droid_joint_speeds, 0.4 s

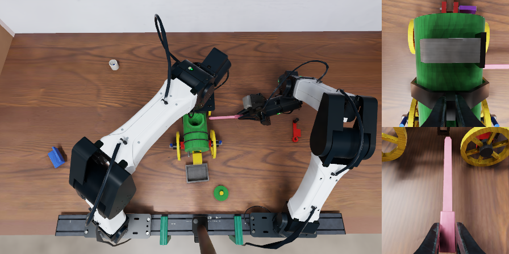R joints -5 127 79 -53 -53 -105, 363 -153 48, -4 81 -59, 100 6 2, 11. L joints -36 111 100 -67 -9 -40, 346 18 176, 27 1 -96, 6 -100 0, 7. Camera 56 27 794, 34 0 -94, 0 -100 0

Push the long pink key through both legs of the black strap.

[0.01, 0.01, 0.01, 0.00, -0.01, 0.00, 1.00, 0.00, 0.00, 0.00, 0.00, 0.00, 0.00, 1.00]
